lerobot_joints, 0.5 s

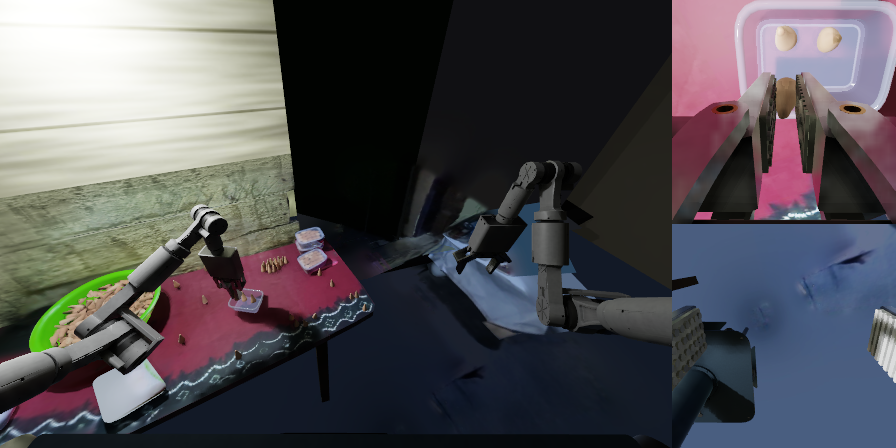R joints -59 79 119 -106 19 139 -2, 513 -415 198, 3 -1 -100, 0 -100 1, 81. L joints 42 90 -75 -78 -32 113 -33, 519 332 76, 0 0 -100, -12 -99 0, 10. Torso joints 77. Base. Camera 54 1 728, 79 0 -61, 0 -100 0
{"right_j1.pos": -59.5, "right_j2.pos": 79.3, "right_j3.pos": 119.1, "right_j4.pos": -105.7, "right_j5.pos": 18.9, "right_j6.pos": 139.4, "right_j7.pos": -2.2, "right_grip.pos": 100, "left_j1.pos": 42.2, "left_j2.pos": 89.6, "left_j3.pos": -74.6, "left_j4.pos": -78.3, "left_j5.pos": -31.8, "left_j6.pos": 113.0, "left_j7.pos": -33.3, "left_grip.pos": 13, "t1.pos": 77.0, "forward.pos": 0.0, "left.pos": 0.0, "turn_left.pos": 0.0}

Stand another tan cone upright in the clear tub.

{"right_j1.pos": -59.5, "right_j2.pos": 79.3, "right_j3.pos": 119.1, "right_j4.pos": -105.7, "right_j5.pos": 18.9, "right_j6.pos": 139.4, "right_j7.pos": -2.2, "right_grip.pos": 100, "left_j1.pos": 44.3, "left_j2.pos": 90.6, "left_j3.pos": -72.8, "left_j4.pos": -75.3, "left_j5.pos": -30.1, "left_j6.pos": 108.1, "left_j7.pos": -32.1, "left_grip.pos": 9, "t1.pos": 77.0, "forward.pos": 0.0, "left.pos": 0.0, "turn_left.pos": 0.0}
